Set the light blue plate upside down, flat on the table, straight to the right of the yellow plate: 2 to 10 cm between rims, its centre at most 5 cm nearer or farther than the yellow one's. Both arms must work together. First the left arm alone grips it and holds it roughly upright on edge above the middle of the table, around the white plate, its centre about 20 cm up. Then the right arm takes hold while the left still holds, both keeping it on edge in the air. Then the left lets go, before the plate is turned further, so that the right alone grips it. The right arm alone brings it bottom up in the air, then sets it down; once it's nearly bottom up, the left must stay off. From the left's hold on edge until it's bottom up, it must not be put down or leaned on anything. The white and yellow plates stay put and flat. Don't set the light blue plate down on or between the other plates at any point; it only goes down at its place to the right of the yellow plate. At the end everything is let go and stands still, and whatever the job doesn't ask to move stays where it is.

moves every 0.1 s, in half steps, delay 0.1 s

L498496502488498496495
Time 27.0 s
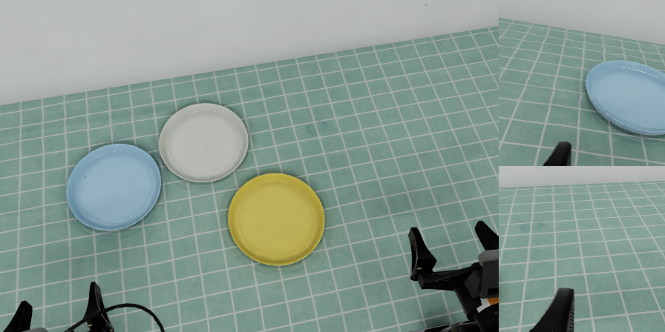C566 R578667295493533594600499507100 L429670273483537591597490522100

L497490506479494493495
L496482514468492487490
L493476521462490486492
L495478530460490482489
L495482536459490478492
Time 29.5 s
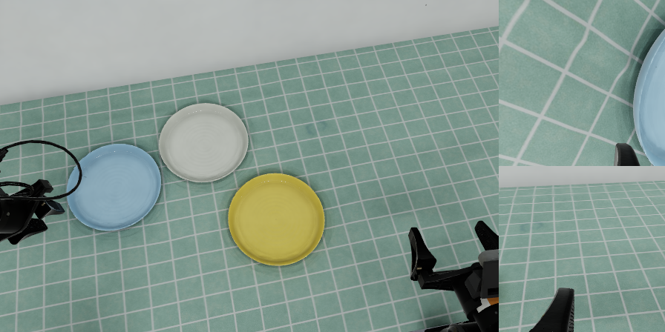C566 R578667295493533594600499507100 L413685311529592525573462557038

L496508516500498490500
L498504512499498492500
L500500510499500494500
L503496507
L503494507
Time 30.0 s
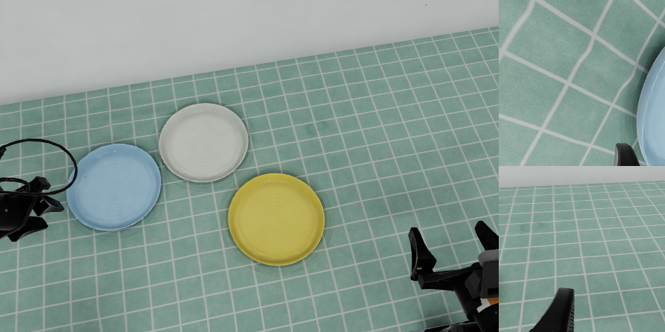C566 R578667295493533594600499507100 L412687312532592524571460558038

L503496505
L503496505
L504496503
L504498503
hold
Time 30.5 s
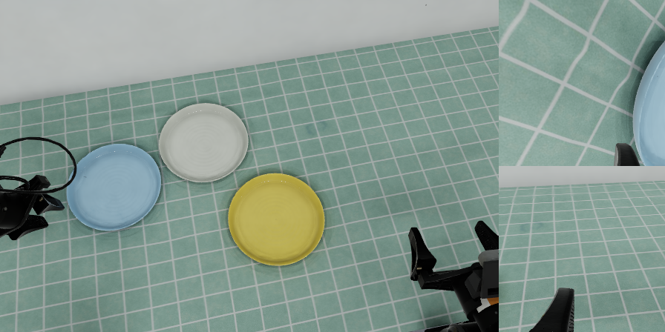C566 R578667295493533594600499507100 L412687313533591524571459557038

hold
hold
hold
L507516505
L515532510
L520546515502500500491
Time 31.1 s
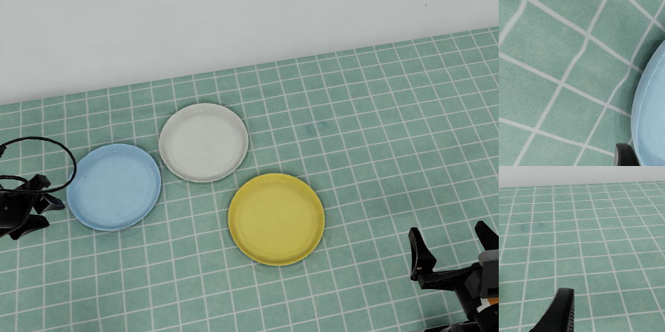C566 R578667295493533594600499507100 L413688313534591524570458558038

L520552515502500502491
L518550513502500502495
L515540510
L511534506502500502494
L509528505499502504495
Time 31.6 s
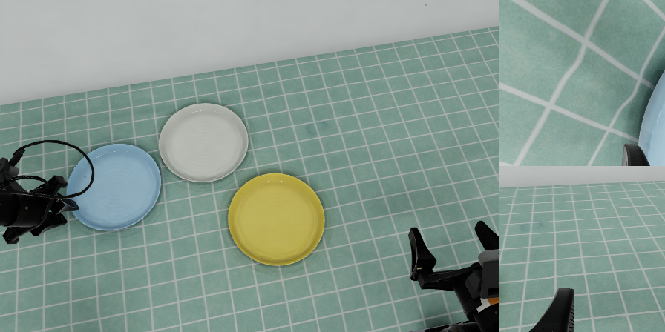C566 R578667295493533594600499507100 L416696316534591525569458558028

L508526503
L508524503
L506522503
L506522503
L506518501
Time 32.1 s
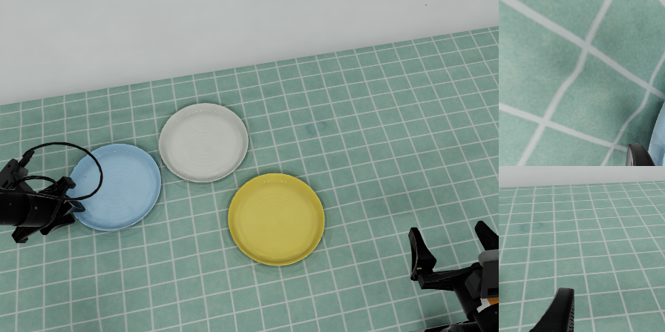C566 R578667295493533594600499507100 L417700317534591524570458558025

L504514499
L503510496
L501508496
L501508496
L501508496502500502476
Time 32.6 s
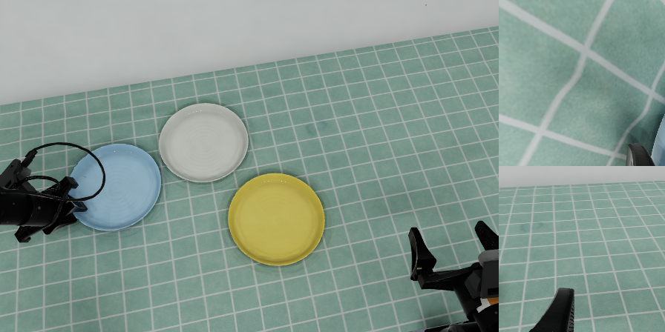C566 R578667295493533594600499507100 L418701318534591524570458558025

L501506496500500502476
L502502498500500500491
hold
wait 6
L498472502503506505496
L495446505509510507496
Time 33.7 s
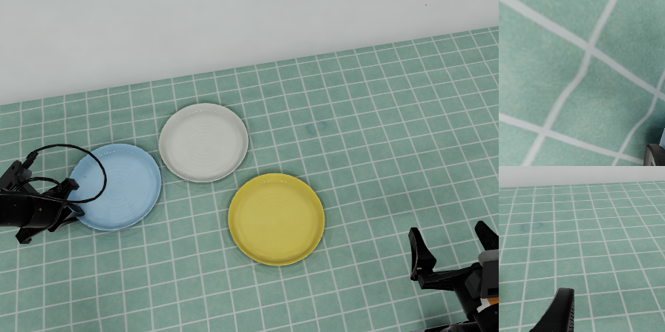C566 R578667295493533594600499507100 L418702317533591525570459558005

R502474512505500497500 L494416513516518515496
R502450525511500496500 L493396521523526520496
R500416542517500493500 L497392530527532522496
R494392556524496489500 L503398535529534523496
R484388566528492490500 L511406536529536525496
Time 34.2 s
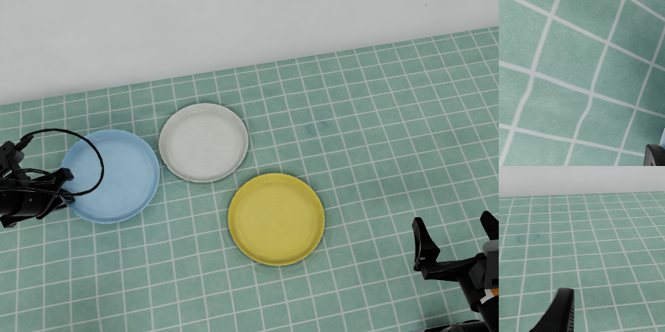C566 R578661299495531595600497507100 L418687320527591532582461542005

R475390573528488490500 L517410537531536525496
R462400577526482490500 L523412538531536525496
R451404580526478490500 L526414540531534525496
R444420574522476491500 L526422540529532525496
R443434568519476493500 L525428538527528522496
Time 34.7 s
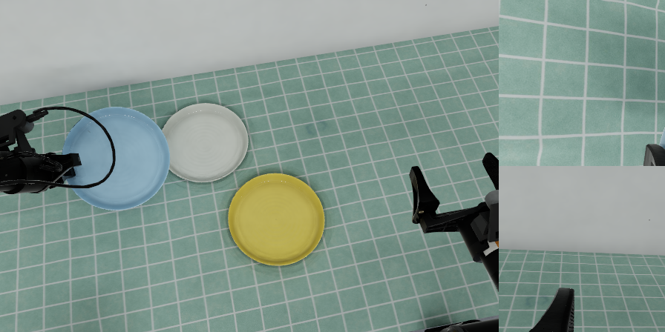C566 R572642313487517598598491515100 L423673327522588542594469514005

R449448557517478495500 L519438533525522520496
R445456554514476498500 L521440536525522520496
R437460555512472500500 L523440538527522520496
R438466551510470502500 L523440538525520520496
R430474548508468503500 L525440538527520520496
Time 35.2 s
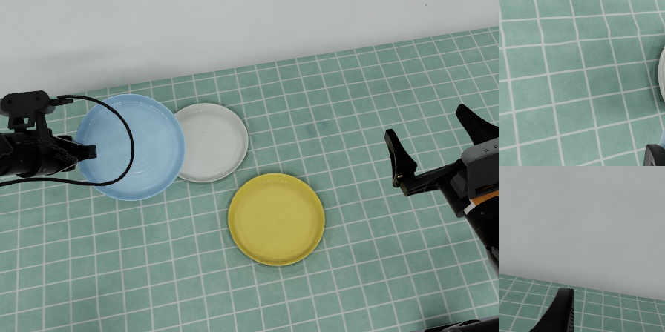C566 R561633326472510595595486529100 L430666332521584550598480492005

R426482547508466503500 L528438541529522521496
R433486542506470503500 L525442536528520518496
R427492539505468505500 L528440539527522520496
R421502539501464506500 L534438542529522523496
R433498528503470507500 L527442536528518518496
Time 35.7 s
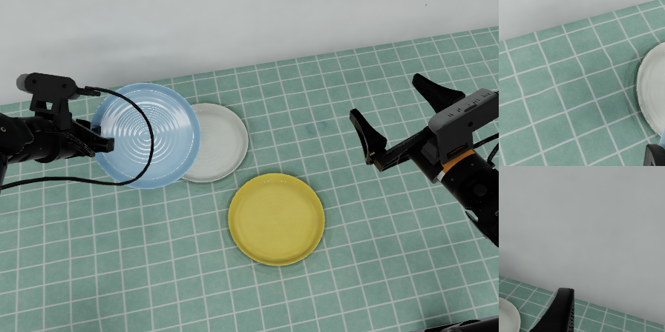C566 R548633336453509588587487547100 L438660338521579557596494474005

R430506524501468506500 L531444537530520519496
R423514525499464506500 L537440538531524521496
R441510517499470506500 L527444533526518516496
R440514511497470508500 L531444535528520518497
R436518510495468509500 L537444538531522521496
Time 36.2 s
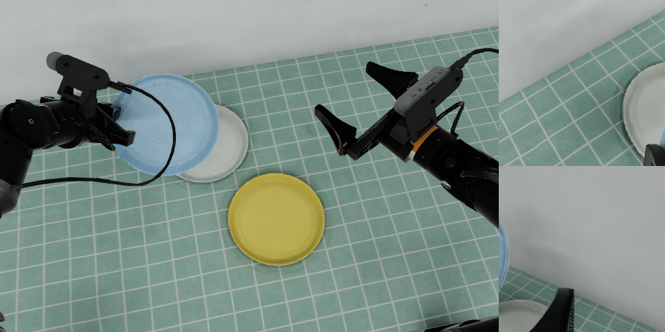C566 R535637342436509577576491564100 L447654343522573564591509458005

R434524510493466509500 L546442541535528524496
R436528506491466509500 L550444542537530526496
R443526499493468509500 L547446537535530525497
R450524496493472507500 L545446537535530524497
R458520496493476507500 L542448533535530524497
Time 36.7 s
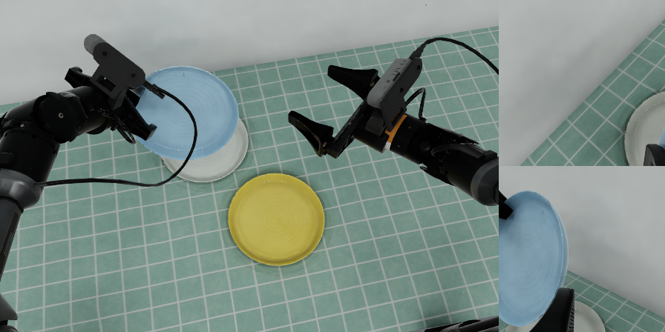C566 R524643344422510562562499578100 L457648348527564572576531443005

R466516495495478507500 L536450530533526521496
R475510494497484506500 L527456524528518514496
R479506495497486504500 L521456519524516512497
R481504495497488504500 L518458517523514510497
R483504495497488504500 L516460517523514510497
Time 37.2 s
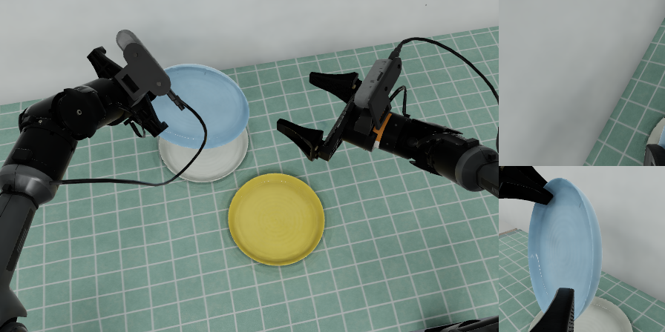C566 R519647344416510553554504584100 L464645352533557576559551437005

R484504496497490504500 L512462516521512507497
R484504496497490504500 L510462516521512507497
R483504495497490504500 L510462514521514507497
R483506495497490504500 L512462512521514509497
R483504493499490504500 L511464510519512507497
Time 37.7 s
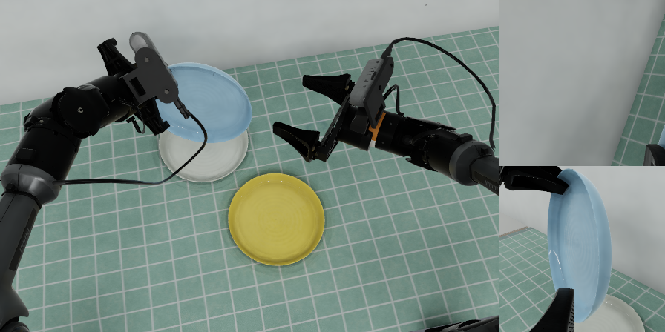C566 R517649344413511549550507587100 L467642353538551577546561436005

R487502494499492504500 L504468511516506504497
R490498497499494504500 L498472510510502500496
R492496497502494502500 L497474510509498497497
R494496497 L495476509507496497497
R494496497 L495478509507496497497
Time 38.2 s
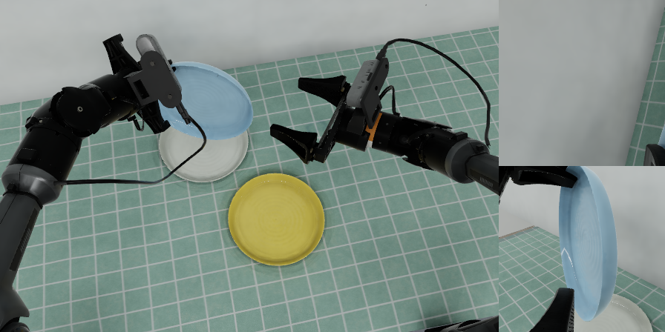C566 R516650344412511546547508588100 L469641353541549577540566437005

R496496497 L495478507505496497497
L495480505505498497497
L497482506
L497488504
L498492502
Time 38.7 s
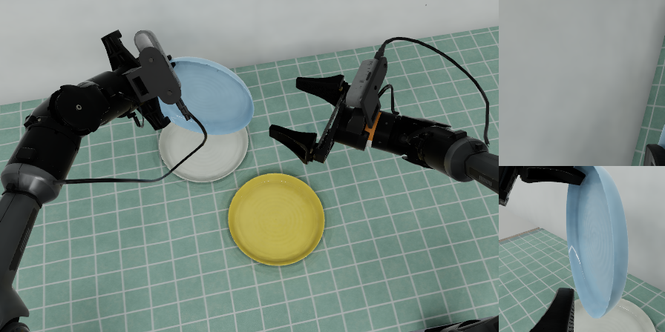C566 R515649343411510545546508589100 L469639354541547578542567438005

L498496500
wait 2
R483504504500502500489
R469506507500502500489
R447512514502504500476
R436516523502508498481
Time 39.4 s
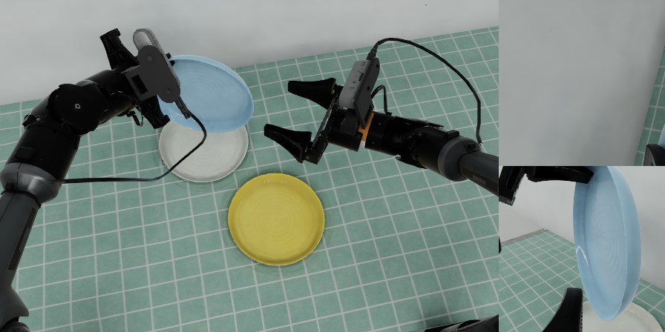C566 R511650343410509543544509589085 L469639354541546579542567439005

R457512520503508496491
R460510524501508496482
R463508529500508498483
R463508531500508498491
R472508522
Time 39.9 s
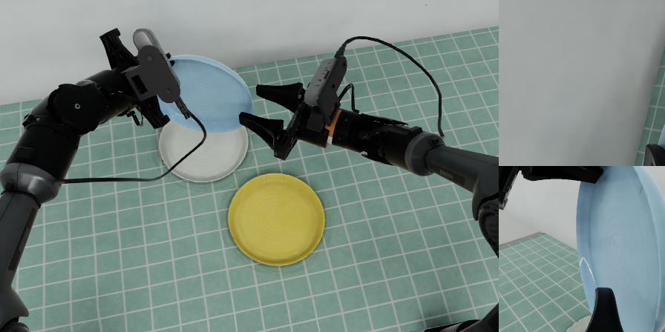C566 R500652346411509545546508589056 L469638354541546579542567439005

R479506519500504498484
R483506520500504498485
R483506518500504498492
R485506516
R486504514
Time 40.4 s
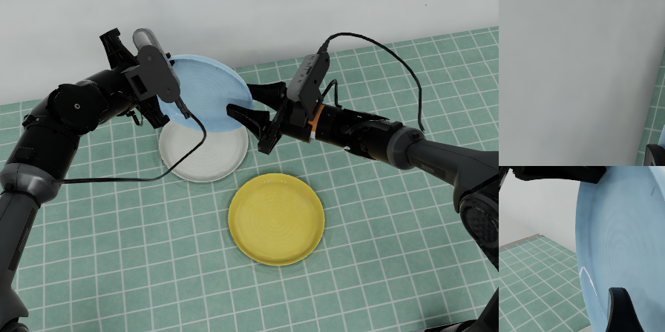C566 R495653349411508545546507589040 L469638354541546579542567439005

R488504514
R487504516
R490504515
R494504511498504498460
R499504508498504498460
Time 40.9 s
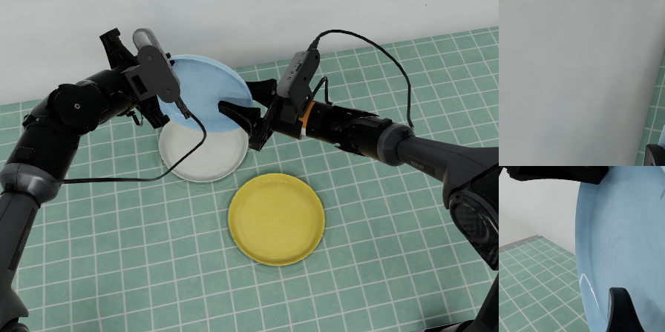C566 R492653351411508545546507589033 L469638354541546579542567439005

R503504507498506498475
R498502500500502498488
R498502500500502498488
R498502500500502498488
hold
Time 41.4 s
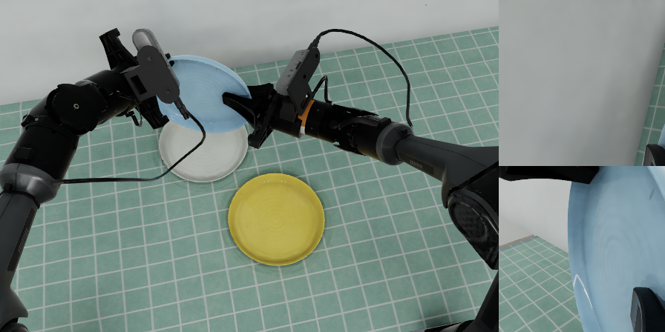C566 R492653352412509547548508588012 L469638354541547579542567439005

hold
hold
hold
hold
L500500502500498500537
L500500502500498500537
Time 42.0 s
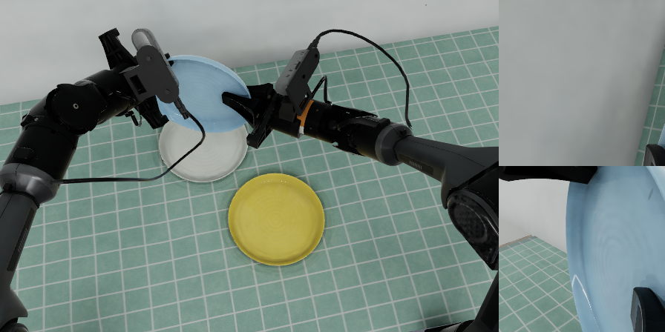C566 R492654352413509548548508587012 L468638354541546579542567439010

L500502500500500500525
R504496501 L503506496499504504506
R506494503 L503506496
R504494501 L503506496
R502494500 L503506496
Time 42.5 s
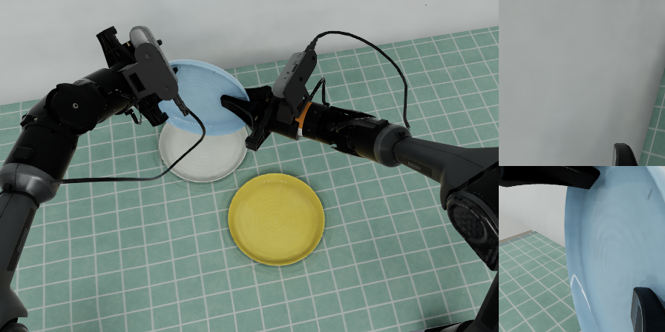C566 R491654351413511547548507587012 L468637355540545580544567440040

R502494500 L493496481
R502494500 L485486465
R517488495504500501490 L463478454496496497500
R534482489507502497490 L441476451496490497500
R534480489507502497490 L445484461496488497500
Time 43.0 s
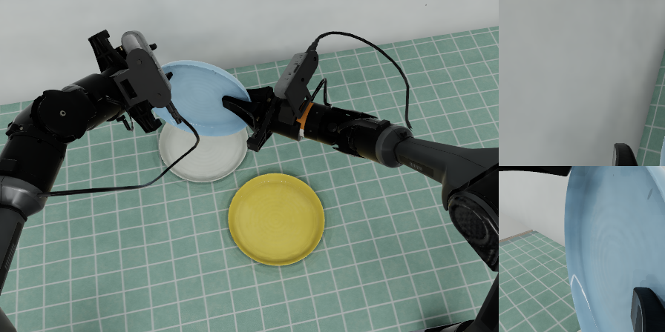C566 R493654351413511547548507587012 L465634349540545580543568440040

R545474485513504492490 L437492478495482495500
R558470478520506487490 L425498491493478493500
R558472480520506487490 L426504495491478493500
R564472481525510484490 L426504495493476493500
R570474480527512480490 L425504491493476493500
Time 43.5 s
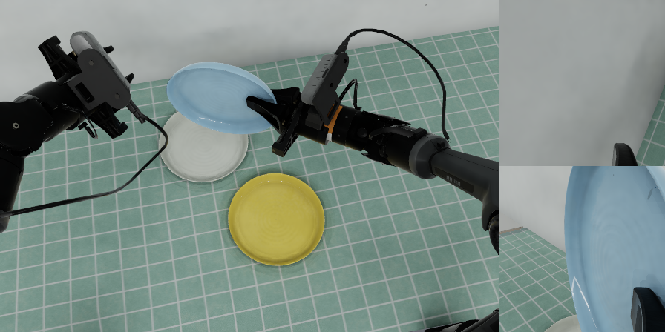C566 R503648347414511551551495586012 L452630346531545584553565445040

R561480483523512479490 L434504492493480493500
R565480484525512480490 L439502491493480495500
R571478483526514478490 L441502489493480495500
R563482485523512479490 L449502490495484495500
R565482484526514478490 L453502491497484495500
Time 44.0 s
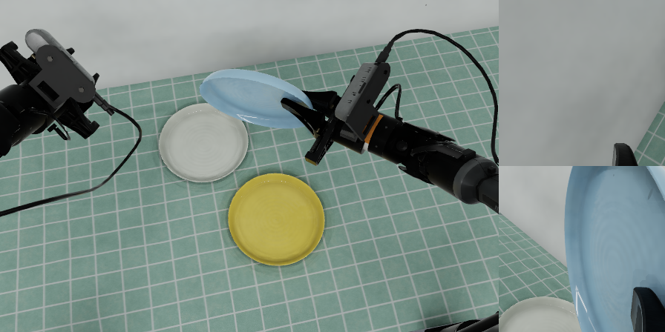C566 R517641342420511558554473580012 L440629345521546586562562452040

R572480481528514476490 L455504489497484495500
R565484484524512477490 L461504490497486493500
R567482482524512477490 L463504490497488495500
R572482481526514478490 L463504490497488495500
R563484483523514479490 L471506492497490495500
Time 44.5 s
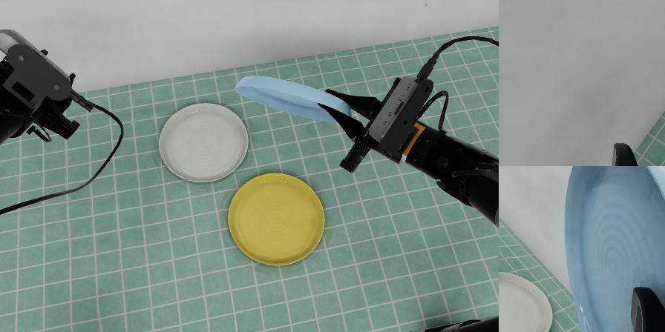C566 R530635337425509566555452569012 L432628344514546588568560457040

R566484482526514478490 L471506490497490495500
R572480479528514478490 L471506490495490495500
R557484484521510481490 L477506490495490495500
R553482484525510480490 L477506490496492497500
R556480480530512478490 L475504492498492498500
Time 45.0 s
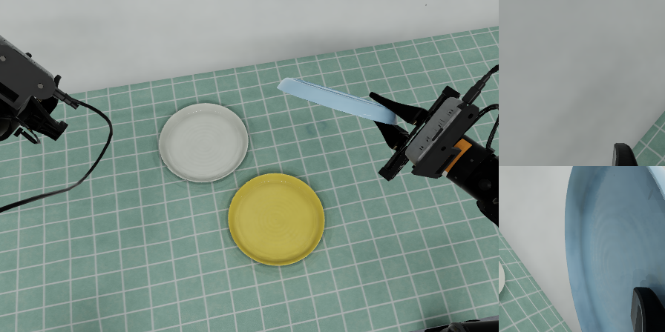C566 R544631332433507574552433553012 L428627343510547588571558461040

R560480479534514475490 L479504493498494498500
R558482480536516473490 L489508494
R551484484537516471490 L495508495
R547484485539516472490 L497508495
R542482488538516473490 L497506495
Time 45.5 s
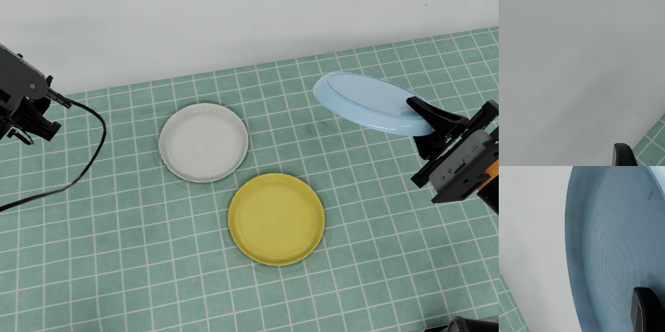C566 R555627327441500581540413530012 L425627342508547588572558463040

R538482492538516475490 L496506497
R527486496526512486490 L496506497
R525486496526512486490 L498504498
R525486496527514484490
R521488497524512486490
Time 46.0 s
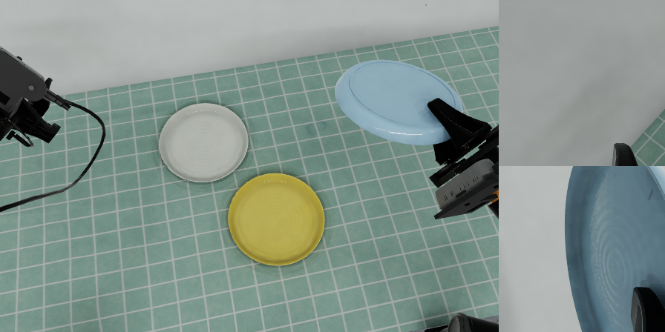C566 R560625325446491584526404507012 L425628342508547588573557462040

R520490499524512486490
R520490499526512486490
R518490499524512487490
R520490499522512489490
R522492499520512491490
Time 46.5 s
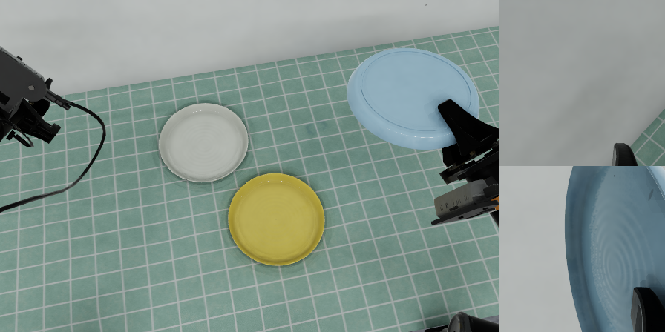C566 R563623323450482585513402487012 L425628341508547588573557462040

R518496501513508494490
R514498504506504499490
R509498505
R507502505
R507502505
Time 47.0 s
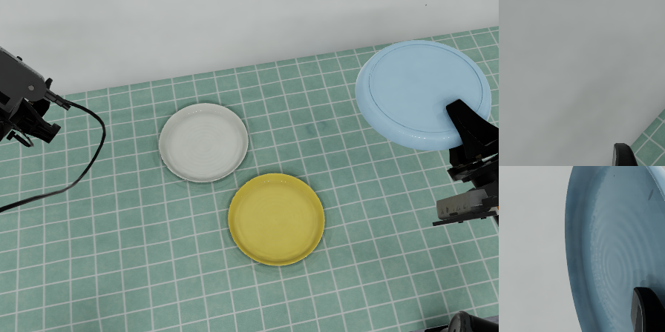C566 R564622322451477584508403479012 L425628341508547588573557462040

R507504507
R505502505
R504500503
hold
hold
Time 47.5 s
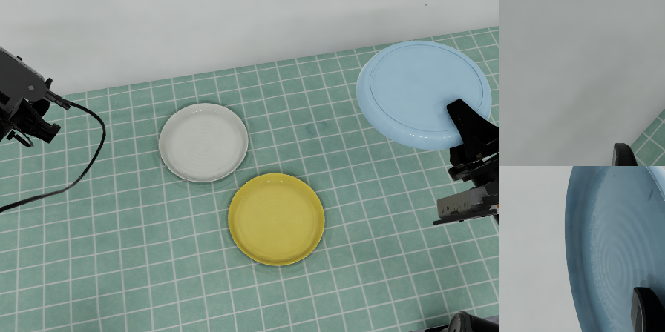C566 R565622322452478585509403479012 L425628341508547588573557462040

hold
hold
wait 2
R505526507491502495490
R508552513484504487490
R512576514474504482490
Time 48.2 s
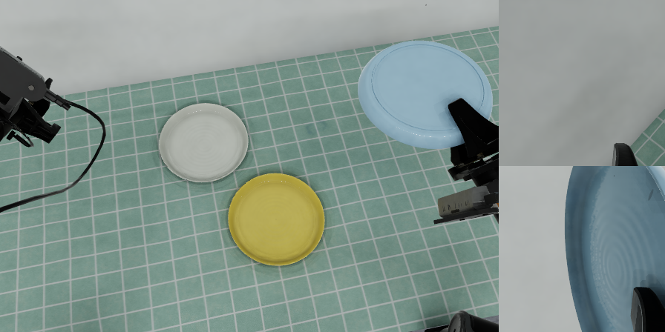C566 R566623323453479586509402481012 L425628341508547588573557462040

R514596512469502477490
R515596508469502477490
R514596502467500477490
R515598496467498477490
R513596494469498479490
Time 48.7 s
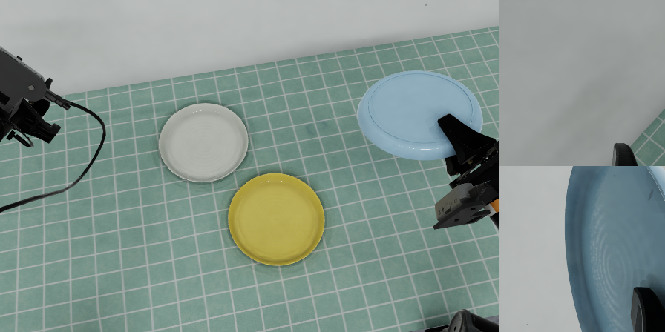C566 R569639326453500588498400499012 L425628341508547588573557462040

R512596488469496479490
R513598482467496479490
R513594480467494481490
R510596475468492481490
R506598471470492483490
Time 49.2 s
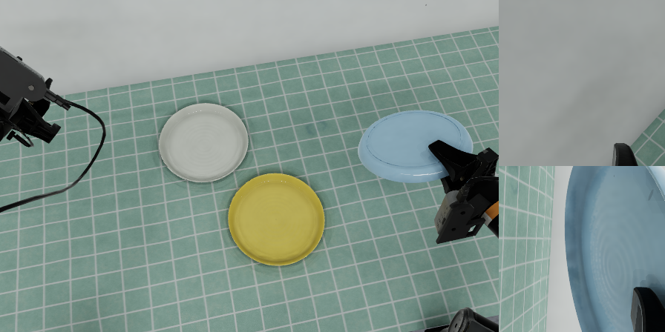C566 R572657324452524585488403521012 L425628341508547588573557462040

R504582472476492486490
R501572480483494489490
R500566486491494493490
R498558488495496493490
R497546491
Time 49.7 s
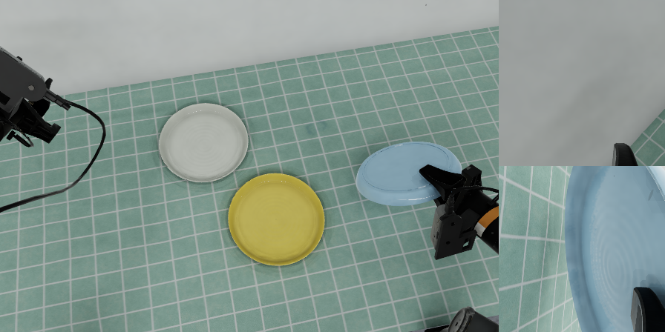C566 R573672321451538579482407533012 L425628341508547588573557462040

R497530495
R495520495
R493510495500498498514
R491506493500496498505
R494512487489496492521
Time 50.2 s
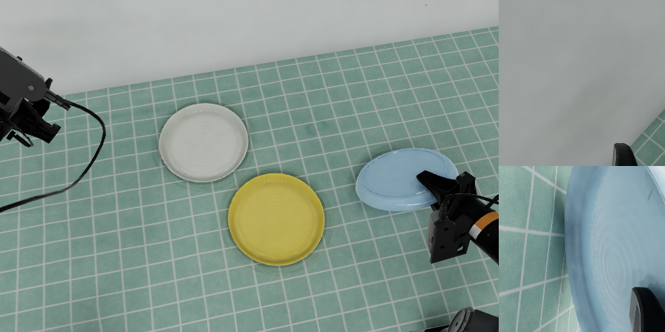C566 R574677321453538579481408533016 L425628341508547588573557462040

R495520481480496487517
R500542476474496484527
R504558472472496484519
R506568473474494482526
R506574471474494482519
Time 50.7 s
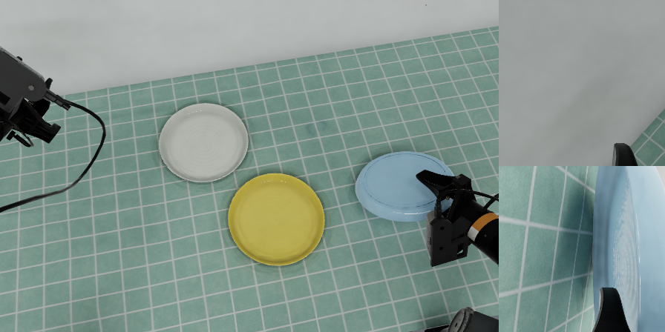C566 R575682319456550574476413544056 L425628341508547588573557462040

R512566461478494485519
R515556454482496487511
R518538446487494490505
R519522440491494493500
R516514436494492497500
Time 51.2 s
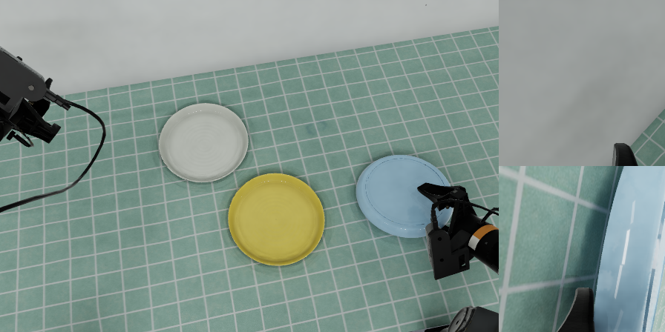C566 R580692313461560569471420553078 L425628341508547588573557462040

R512508435496490499500
R510498447496494499500
R509490457496502501500
R508474475493518503500
R510460489493530503500
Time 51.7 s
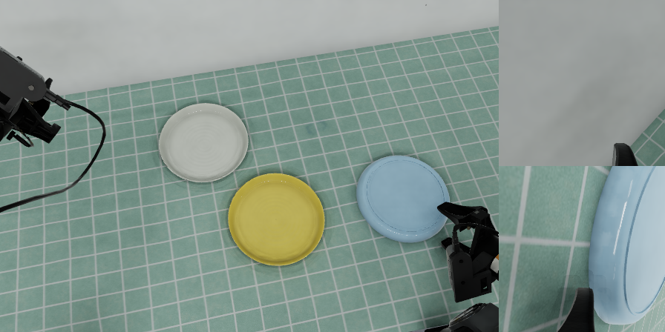C566 R587691305464562570472421555079 L425628341508547588573557462040

R509454497497540506500
R511456496497544508500
R509456495501544508500
R509456495505544509500
R503476494501528506500
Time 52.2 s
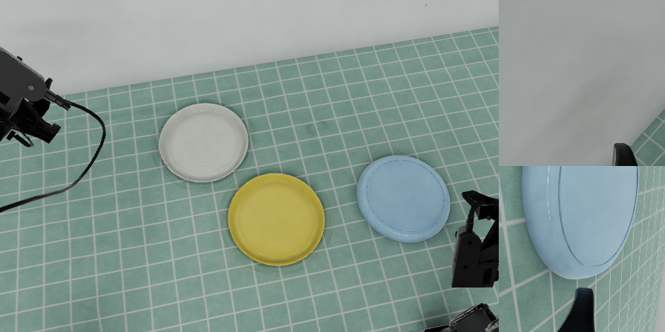C566 R591679306484558580493418557079 L425628341508547588573557462040

R499496492497514504500
R498510490494502499500
R500512490494500497500
R497512491495498495500
R497512491495498495500
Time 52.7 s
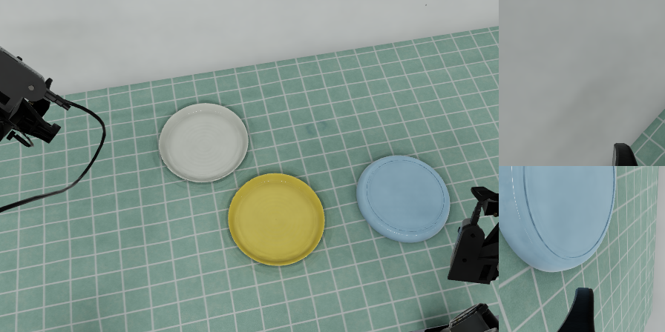C566 R591675306490555583500417556079 L425628341508547588573557462040

R499510494495498495500
R501508494
R500504498
hold
hold
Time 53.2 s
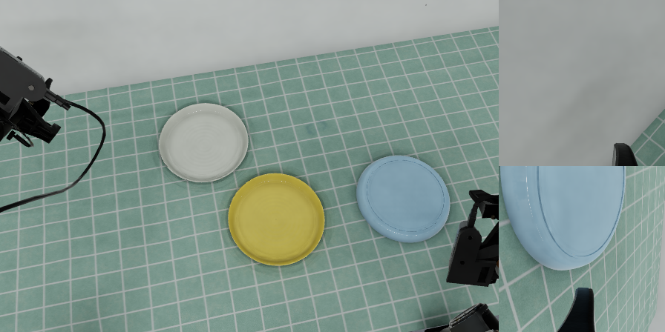C566 R591677305491557581499418557079 L425628341508547588573557462040

hold
hold
hold
hold
hold
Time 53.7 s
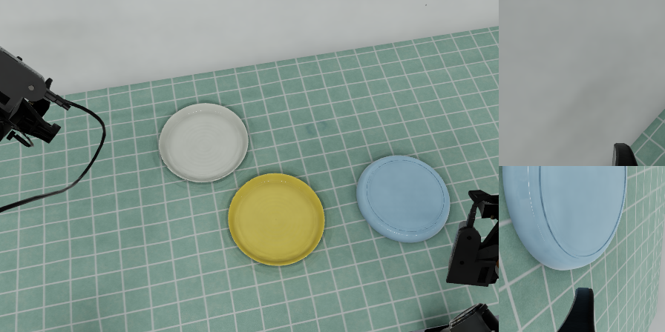C566 R591677305491558581498418558079 L425628341508547588573557462040

hold
hold
hold
hold
hold
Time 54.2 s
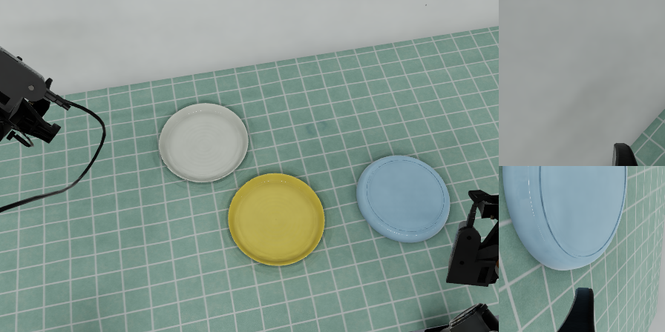C566 R591677305491558581498418558079 L425628341508547588573557462040

hold
hold
hold
hold
hold
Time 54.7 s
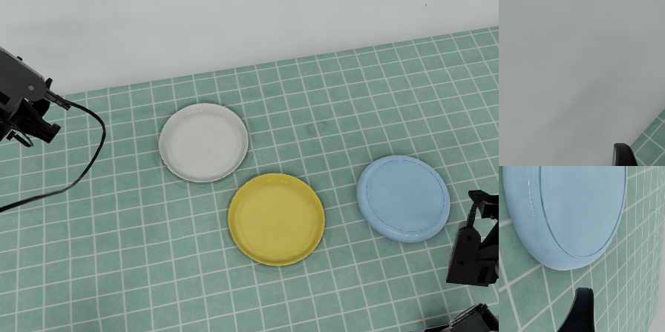C566 R591677305491558581498418558079 L425628341508547588573557462040

done
